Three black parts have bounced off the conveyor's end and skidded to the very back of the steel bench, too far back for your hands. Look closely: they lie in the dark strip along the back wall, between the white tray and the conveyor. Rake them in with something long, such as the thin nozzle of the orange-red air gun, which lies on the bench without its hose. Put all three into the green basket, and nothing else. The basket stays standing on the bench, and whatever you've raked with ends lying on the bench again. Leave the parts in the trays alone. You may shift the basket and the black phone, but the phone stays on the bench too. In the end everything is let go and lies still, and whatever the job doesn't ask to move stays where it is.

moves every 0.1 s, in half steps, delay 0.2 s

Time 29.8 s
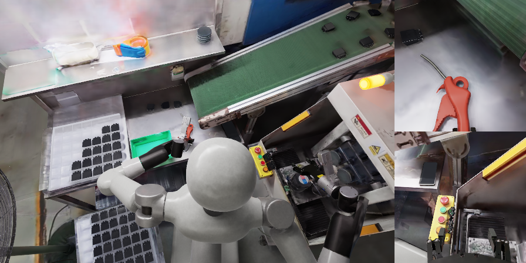C563 R627752336474558577594498533070e611728215 L486808397515577562597500476022e410746315

L494502500
L496502498
L496502498
hold
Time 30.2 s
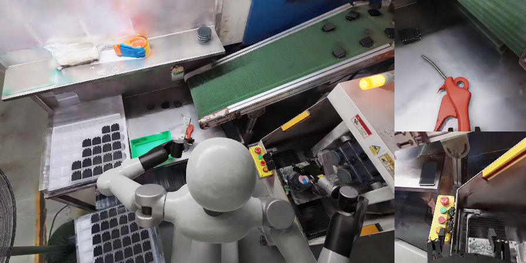C563 R627752336474558577594498533070e611728215 L486808397516577562597500476036e410746315

L502480508
L505460516
L492438536506492500534
L481432551510484499534
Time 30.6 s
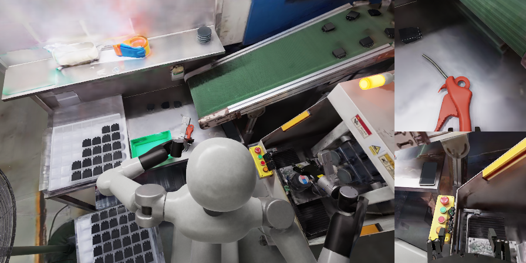C563 R627752336474558577594498533070e611728215 L486806397515578561597499476036e410745316

L469438560512478501523
L463446564514476501506
L469458552512480499500
L476466539508484500500
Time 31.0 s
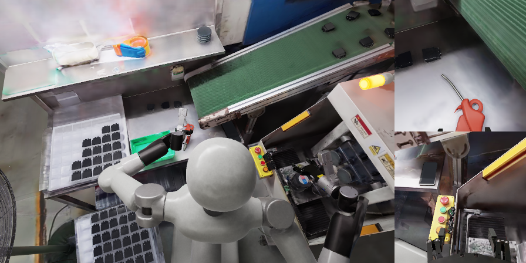C563 R627752336474558577594498533070e611728215 L481795407507574567599501488069e411744319

L487482521504492500500
L498492508
hold
hold
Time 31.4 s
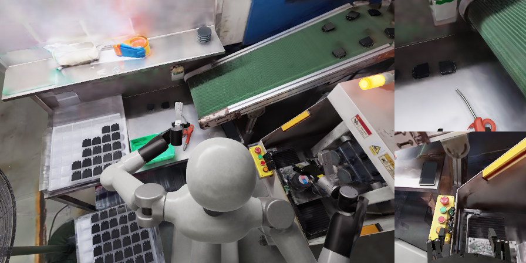C563 R627752336474558577594498533070e611728215 L476789414501570571600501497069e413744321

hold
L500502508500498500500e504502504
L499512526502494498500e513504511
L499526546502492496500e523506519
L496538564504490496500e532506528
L492542581506488496500e542506536
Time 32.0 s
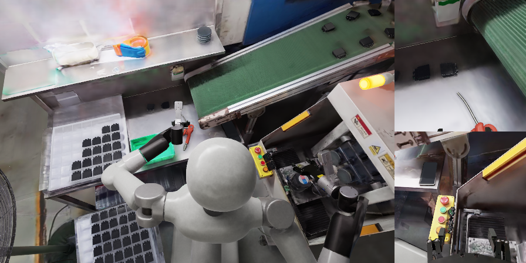C563 R627752336474558577594498533070e611728215 L476791417500570572600500500069e414744322

L491544591508486498500e550504539
L487538595510486499500e554500543
L487530593512490501500e556498541
L483520587514492503500e554494537
